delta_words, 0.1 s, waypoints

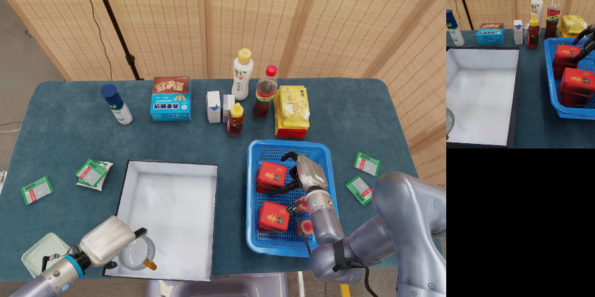R 182 712 246, -75 62 23, 28 0 96, 88, tips -25 73 132, -35 146 135, -34 80 85, -48 80 71, -62 79 58. L -233 728 44, 14 98 -13, 67 0 74, 87, tips -5 73 137, 7 147 142, 19 78 94, 34 77 79, 51 79 68. Camera 831, 2 91 42, 100 -2 0

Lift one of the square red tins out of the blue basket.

R down 7 ccw 1 close 3t500501499i500501500 L up 19 away 1 tipleft 1 open 6t500500500i500500500
